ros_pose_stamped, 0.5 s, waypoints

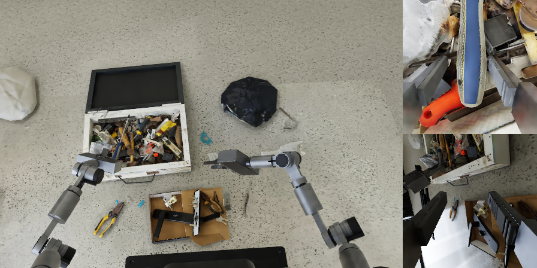R 500 -38 227, 23 76 -60, -6 -61 -79, 41. L 620 386 72, 50 -16 -85, -30 -95 0, 42. Camera 15 8 1428, 46 -1 -89, -5 -100 -1
right_pose: {position: {x: 0.5004, y: -0.0381, z: 0.2268}, orientation: {x: -0.892, y: 0.078, z: -0.093, w: 0.435}}
right_gripper: {position: 0.0414}
left_pose: {position: {x: 0.6199, y: 0.3857, z: 0.0718}, orientation: {x: 0.951, y: -0.147, z: 0.268, w: 0.043}}
left_gripper: {position: 0.0419}

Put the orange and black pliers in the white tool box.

right_gripper: {position: 0.0423}
left_pose: {position: {x: 0.6212, y: 0.3844, z: 0.0875}, orientation: {x: 0.951, y: -0.147, z: 0.268, w: 0.043}}
left_gripper: {position: 0.0418}
